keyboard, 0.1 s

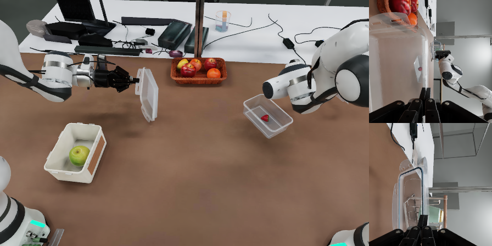R 629 701 836, 88 18 44, 18 -98 5, 1. L -209 666 774, 99 15 6, 15 -99 0, 2. Camera 863, 0 78 63, 100 0 0

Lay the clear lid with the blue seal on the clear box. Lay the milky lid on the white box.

R> a8 f4 s3 x1 L> a12 f4 s1 x2
